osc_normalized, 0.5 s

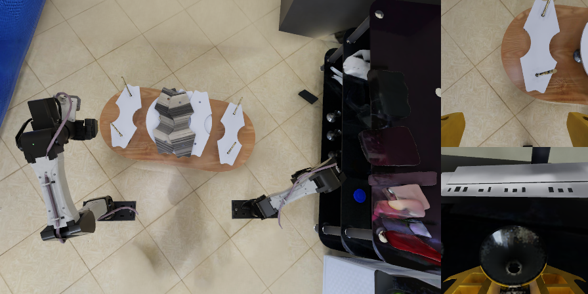R 154 -719 127, 6 -94 -35, -100 -7 1, 19. L 276 349 470, 49 -2 -87, -3 -100 1, 77. Camera -14 -4 1370, 24 -12 -96, -1 -99 12

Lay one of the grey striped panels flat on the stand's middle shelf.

[0.033, 0.002, -0.004, -0.001, -0.019, 0.019, -0.47, 0.000, 0.000, 0.000, 0.000, 0.000, 0.000, -0.64]
